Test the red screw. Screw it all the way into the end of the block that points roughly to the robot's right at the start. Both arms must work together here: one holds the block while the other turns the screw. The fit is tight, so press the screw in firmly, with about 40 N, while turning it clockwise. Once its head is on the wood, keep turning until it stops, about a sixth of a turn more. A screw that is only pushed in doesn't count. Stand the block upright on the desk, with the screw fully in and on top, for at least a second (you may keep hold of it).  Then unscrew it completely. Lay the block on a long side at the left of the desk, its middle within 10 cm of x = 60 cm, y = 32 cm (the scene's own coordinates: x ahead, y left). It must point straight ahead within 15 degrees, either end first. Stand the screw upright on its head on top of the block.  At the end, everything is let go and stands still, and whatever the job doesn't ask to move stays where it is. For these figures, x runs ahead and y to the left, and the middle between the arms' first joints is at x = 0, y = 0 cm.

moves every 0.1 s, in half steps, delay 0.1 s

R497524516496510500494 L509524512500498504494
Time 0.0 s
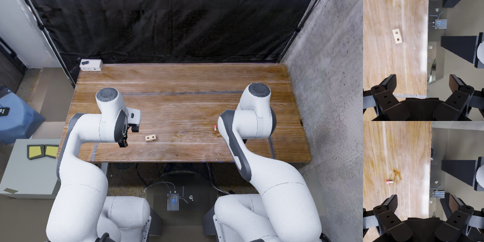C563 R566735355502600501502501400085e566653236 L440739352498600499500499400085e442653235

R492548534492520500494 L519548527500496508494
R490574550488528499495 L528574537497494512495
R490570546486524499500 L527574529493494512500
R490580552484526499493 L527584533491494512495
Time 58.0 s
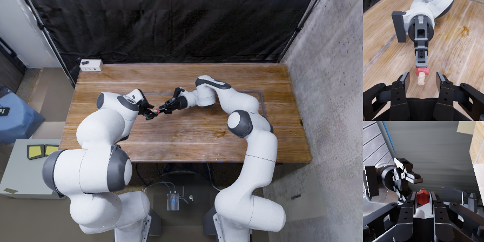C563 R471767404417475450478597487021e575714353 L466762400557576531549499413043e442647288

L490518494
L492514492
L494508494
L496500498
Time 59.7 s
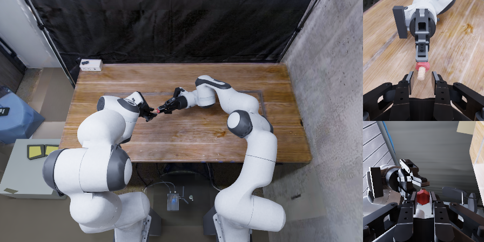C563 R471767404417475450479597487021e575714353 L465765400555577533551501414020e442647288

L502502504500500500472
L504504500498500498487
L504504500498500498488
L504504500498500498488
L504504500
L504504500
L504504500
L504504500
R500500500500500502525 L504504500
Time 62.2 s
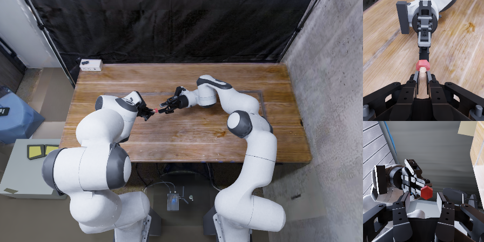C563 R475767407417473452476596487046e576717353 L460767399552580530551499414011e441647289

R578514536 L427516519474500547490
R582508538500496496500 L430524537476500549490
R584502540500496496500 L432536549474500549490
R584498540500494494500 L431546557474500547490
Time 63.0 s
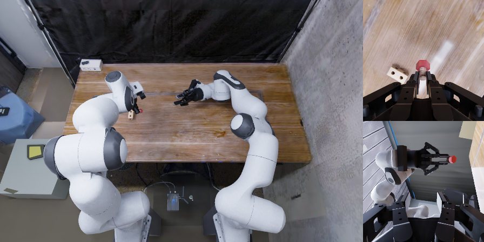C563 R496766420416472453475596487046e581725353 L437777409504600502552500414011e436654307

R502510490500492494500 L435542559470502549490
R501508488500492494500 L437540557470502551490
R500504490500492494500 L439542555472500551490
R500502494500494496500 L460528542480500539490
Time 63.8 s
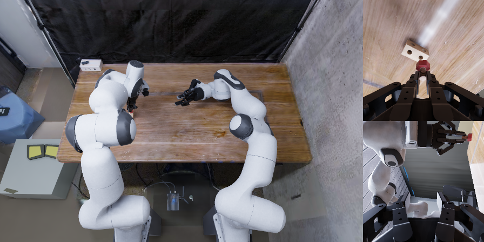C563 R496767419417474450478597487046e580727353 L425789417468592478552497414011e439669328

L487516517484502537490
L487512515484500537490
L491506516489502530490
L493504518495502522490
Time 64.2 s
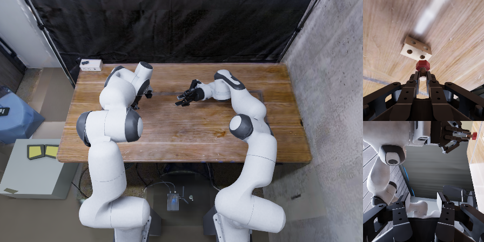C563 R496768419417474450478597486046e580727353 L424794417457585470552497415011e442675334

L489502518499502514490
L487498513501502512490
L487498511502502510490
L489498512502502510490
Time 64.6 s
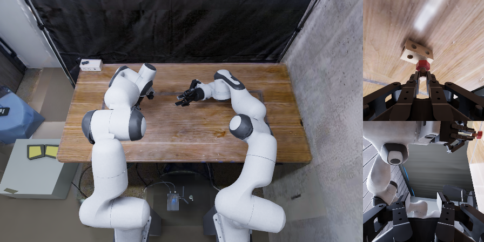C563 R496767419417474450478597486046e579727353 L424797418455584469552497415011e444679337

L491496512502502510490
L493492514502502510490
L493488514504502510490
L493486514504502508490
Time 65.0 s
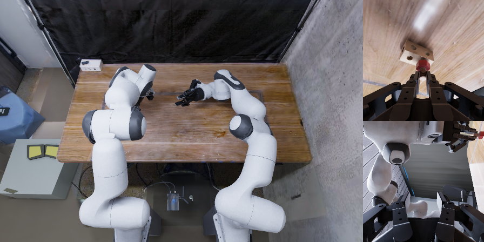C563 R496767419417474450478597486046e579727353 L424798418455583469552496415011e444679337

L493484512504502508490
L493484512504502508490
L496486510502502508490
L498490506500502506490
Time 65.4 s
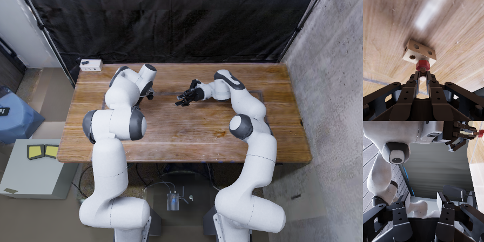C563 R496767419417474450478597486046e579727353 L423797419452583470552499414011e444679337

L500494500
hold
hold
hold
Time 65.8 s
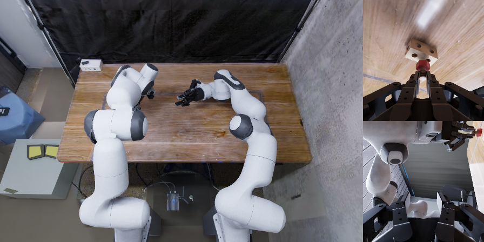C563 R496767419417474450478597486046e579727353 L423796419451582470551500414011e445680337

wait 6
L502504504
L502508508
L502514508
L502518508
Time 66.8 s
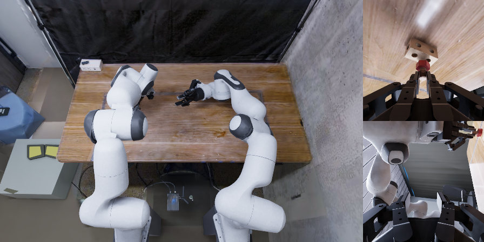C563 R496767419417474450478597486046e579727353 L423796420451582470551500414011e445680338

L500520506
L500520504
L500514504
L500508504
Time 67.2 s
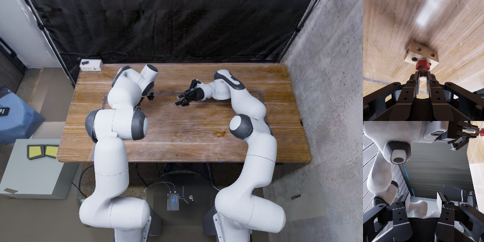C563 R496767419417474450478597487046e579727353 L423799420451581469551499414011e445682339

L500504506
L502504506
L502504506
L502504506
L502504504504500498535
L500504504504500498535
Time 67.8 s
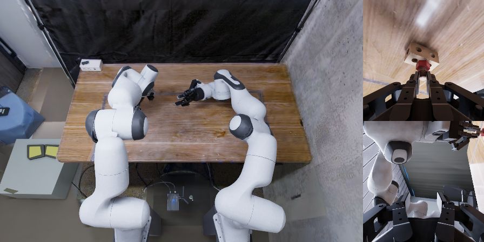C563 R496767419417474450478597486046e579727353 L423799420451581469551499414011e445682339

L500504504502500498535
L500502500502500500523
L498502498500500500511
hold
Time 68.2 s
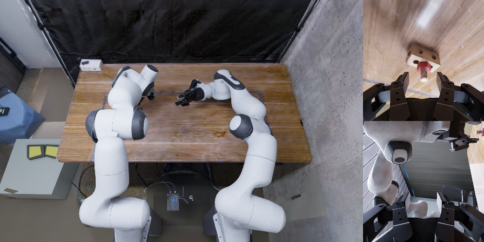C563 R496767419417474450478597486046e579727353 L423799421451582470551500414046e445682339

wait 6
L504478500
L506456502
L510426504
L514398505
L520368503
L526352501
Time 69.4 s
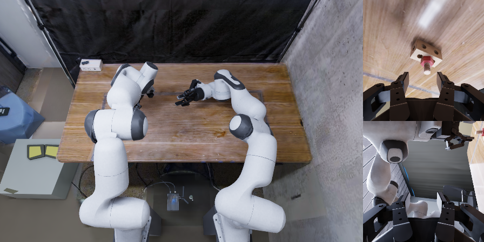C563 R496767419417474450478597486046e580727353 L423791423450582472552502415046e445679337

L524384497496502498500
L520426491494502496500
L517466487492502494500
L513490483492500494500
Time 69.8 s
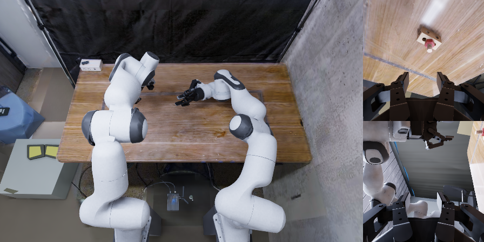C563 R496767419417474450478597486046e580727353 L425777424449582473551504414046e446674333

L513496483490500494500
L513498483492500494500
L513496487492500494500
L510496492
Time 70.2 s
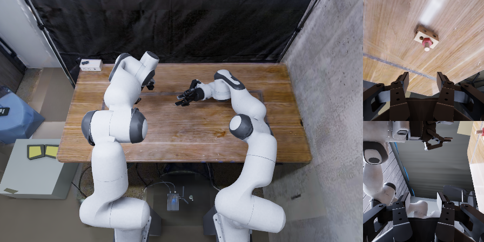C563 R496767419417474450478597486046e580727353 L425777423450582471551501414046e446674333

L506494496
L504494500
L502492502
L500494504
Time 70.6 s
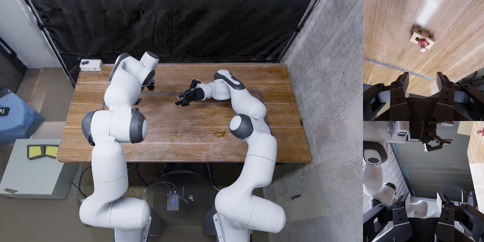C563 R496767419417474450478597486046e580727353 L426777422451582470551499414046e446674333

L500494502
L498496502
hold
hold
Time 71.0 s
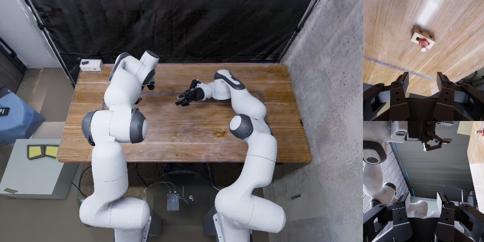C563 R496767419417474450478597486046e580727353 L426777422451582470551499414046e446674333

hold
hold
hold
hold
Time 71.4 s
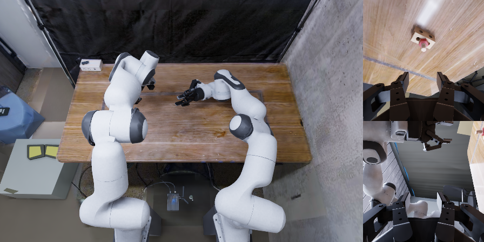C563 R496767419417474450478597486046e580727353 L426777422451582470551499414046e446674333

hold
hold
hold
hold
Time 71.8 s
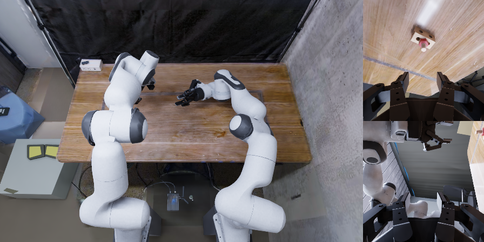C563 R496767419417474450478597486046e580727353 L426777422451582470551499414046e446674333

hold
hold
hold
hold
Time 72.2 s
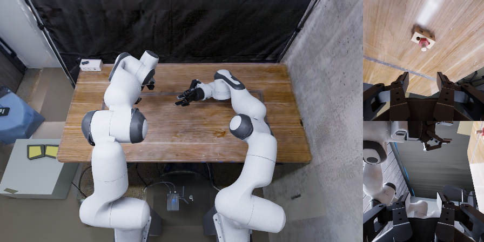C563 R496767419417474450478597486046e580727353 L426777422451582470551499414046e446674333

done
